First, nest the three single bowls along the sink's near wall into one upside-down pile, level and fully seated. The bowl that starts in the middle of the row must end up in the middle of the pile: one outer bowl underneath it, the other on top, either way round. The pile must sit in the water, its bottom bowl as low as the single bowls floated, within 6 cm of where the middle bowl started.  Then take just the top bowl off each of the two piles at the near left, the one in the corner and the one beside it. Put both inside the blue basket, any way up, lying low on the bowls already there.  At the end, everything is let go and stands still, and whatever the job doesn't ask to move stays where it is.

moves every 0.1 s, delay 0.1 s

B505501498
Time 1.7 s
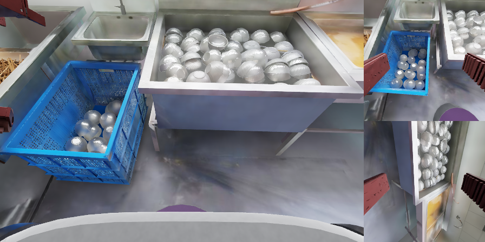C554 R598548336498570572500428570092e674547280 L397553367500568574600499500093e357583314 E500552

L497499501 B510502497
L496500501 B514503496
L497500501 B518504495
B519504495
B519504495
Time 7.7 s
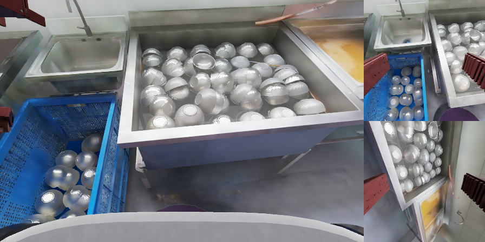C553 R602546336499570572500428570092e677545279 L400551368500568574600499500093e361581315 E500552

B519505494
B519504495
B519504495
B519504495
B519505495
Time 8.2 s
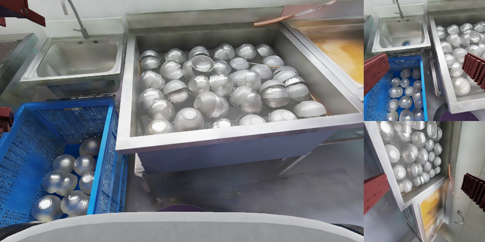C553 R601545337498570572500428570092e677544281 L400551367500568574600499501093e361581313 E500552

B519505494
B519505494
B519505494
B519504494
B519504495
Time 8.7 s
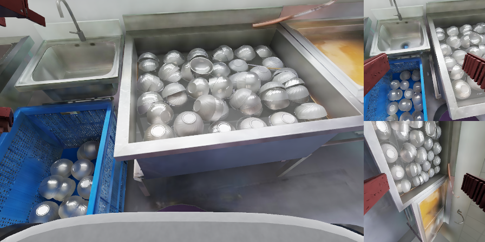C553 R601546336499570572501428570092e676545278 L400551368501568574600499500093e360581315 E500552

B519504495
B519505495
B519505494
B519505494
B519504494
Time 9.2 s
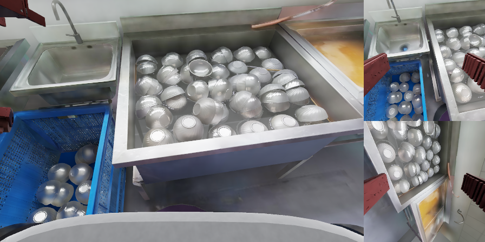C554 R602547334499570572501428570092e677546277 L401552366500568574600499500093e361582313 E500552

B519504494
B519504495
B519504495
B519504495
B519504494
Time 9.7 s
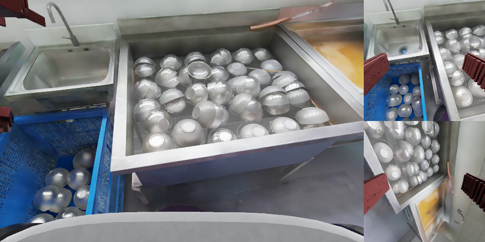C553 R600544338498570572500428570092e675543281 L398549369500568574600499500093e359579316 E500552

B519504494
B519504494
B519504494
B519504495
B519504495
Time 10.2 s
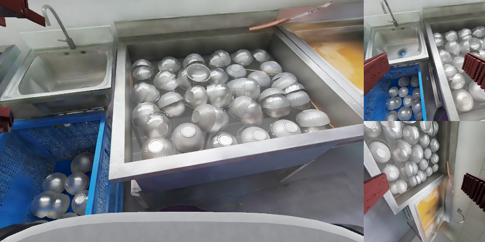C554 R604547333499570572501428570092e678546275 L402552366501568574600499499093e362582313 E500552

B520504494
B520503494
B520503495
B519503494
B519503495
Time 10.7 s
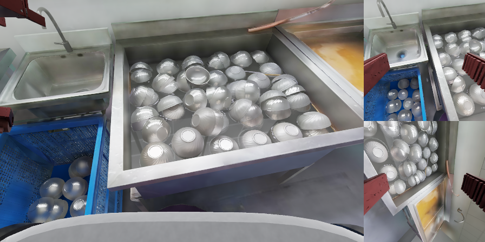C553 R600546338498570572500428570092e675545281 L399551368500568574600499500093e359581315 E500552

B519503495
B519502494
B520502494
B515501496
B510501497
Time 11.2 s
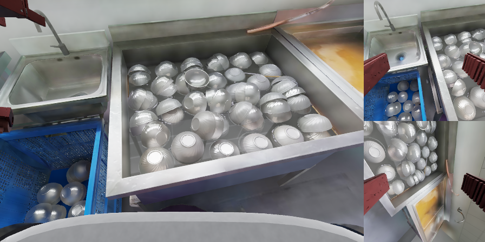C553 R601544340498570572500428570092e676544283 L399550371500568574600499500093e360580318 E500552

B505500498
hold
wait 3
R498502501e500500501
R493507505497501502500e498498502
R488515510494502504500e497497504
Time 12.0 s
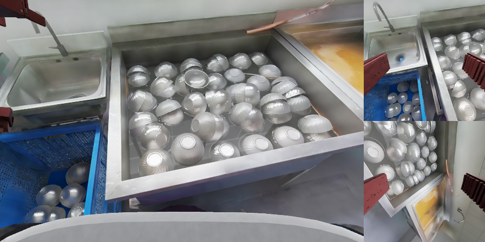C553 R600546337498570571500429570092e676544280 L399550366500568574600499501093e360580312 E500552

R482522514493502505500e495496507
R477530516491503506500e494494509
R474538518488505508500e492492511
R472545519486507509500e490492513
R471552518485509509500e488491515
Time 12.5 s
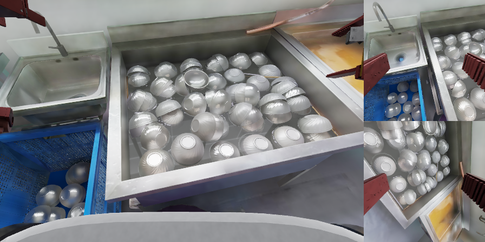C553 R588561345493581558514443581092e672541284 L399550366500568574600499501093e360580312 E500552

R472559517484511508500e487491516
R475566515482514508500e485491517
R479569512482516508500e485492517
R484573510483518507500e485494517
R490577507484521506500e484495518
